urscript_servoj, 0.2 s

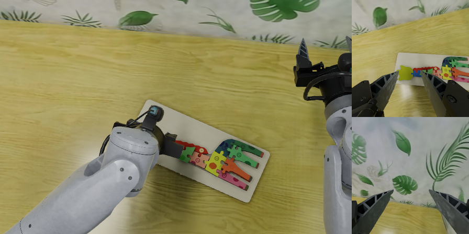R joints -82 -74 89 -116 18 49 0, 555 -199 302, 95 13 -29, 14 -99 3, 78. L joints 76 -59 -54 -120 -97 59 79, 404 106 118, 50 -7 -86, -23 -97 -5, 48. Camera 100 27 1084, 34 4 -94, 11 -99 0
servoj([-1.4341, -1.2904, 1.5491, -2.0313, 0.3058, 0.8560, -0.0084]) # right
rq_move(0) # right
servoj([1.3348, -1.0216, -0.9470, -2.0922, -1.6964, 1.0325, 1.3763]) # left
rq_move(98) # left

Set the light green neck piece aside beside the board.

servoj([1.2390, -1.0397, -0.8326, -2.0311, -1.8157, 0.9917, 1.4541]) # left
rq_move(101) # left
